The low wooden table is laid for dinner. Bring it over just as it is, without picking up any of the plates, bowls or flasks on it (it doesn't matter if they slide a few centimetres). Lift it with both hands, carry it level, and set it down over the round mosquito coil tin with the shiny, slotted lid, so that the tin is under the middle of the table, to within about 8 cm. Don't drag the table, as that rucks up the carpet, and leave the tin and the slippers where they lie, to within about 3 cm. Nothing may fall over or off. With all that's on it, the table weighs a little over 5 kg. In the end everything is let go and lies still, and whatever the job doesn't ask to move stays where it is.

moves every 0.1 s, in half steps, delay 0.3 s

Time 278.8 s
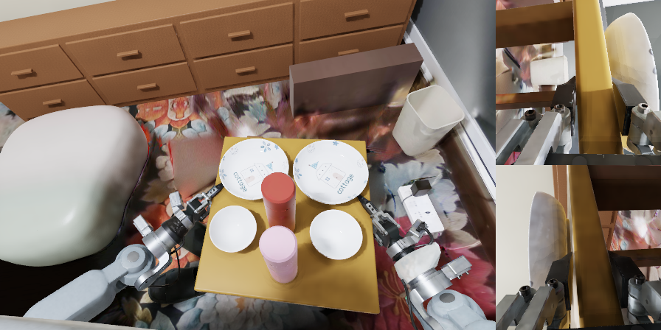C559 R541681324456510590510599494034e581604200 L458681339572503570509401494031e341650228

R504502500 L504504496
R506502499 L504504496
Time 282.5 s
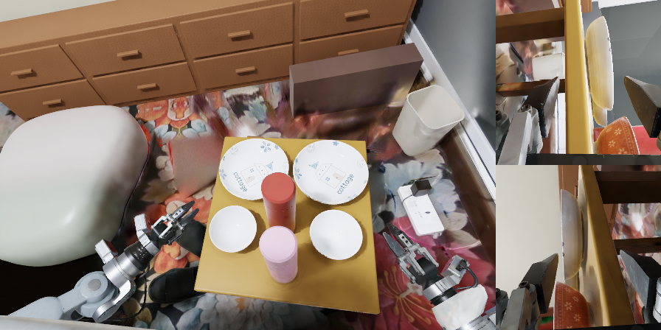C559 R552675301456510589510599494058e587580214 L440676322572502569509401494058e326632217

hold
hold
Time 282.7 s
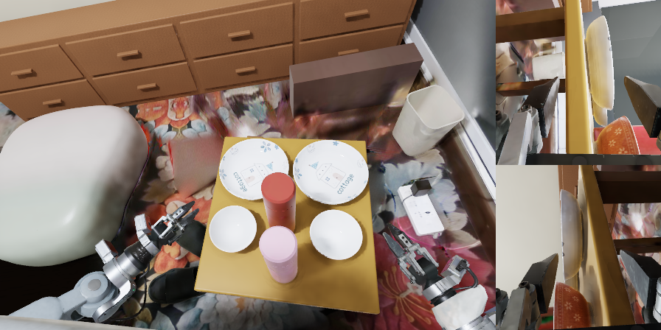C559 R552675301456510589510599494058e587580214 L440676322572502569509401494058e326632217

hold
hold
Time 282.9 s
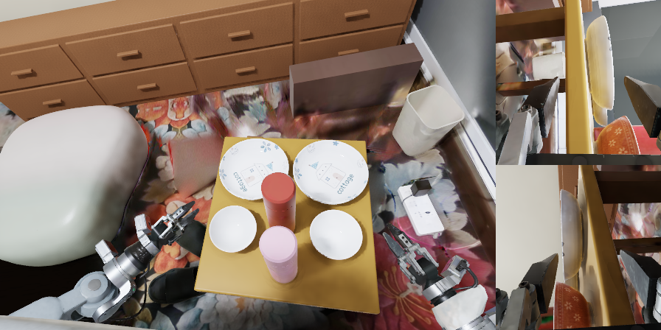C559 R552675301456510589510599494058e587580214 L440676322572502569509401494058e326632217

hold
hold
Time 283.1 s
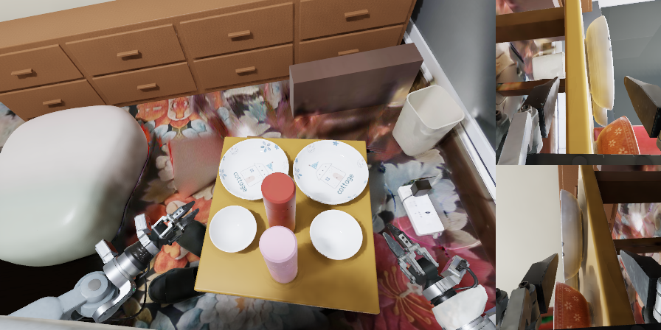C559 R552675301456510589510599494058e587580214 L440676322572502569509401494058e326632217

hold
hold
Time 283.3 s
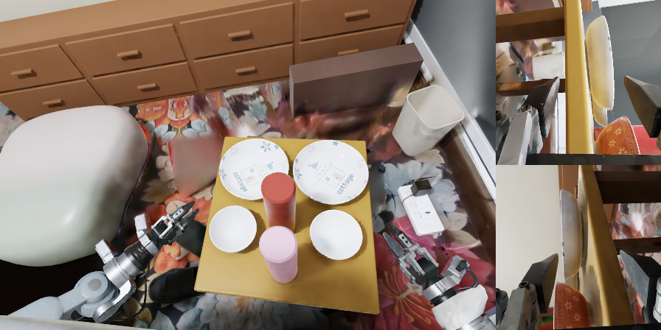C559 R552675301456510589510599494058e587580214 L440676322572502569509401494058e326632217

done
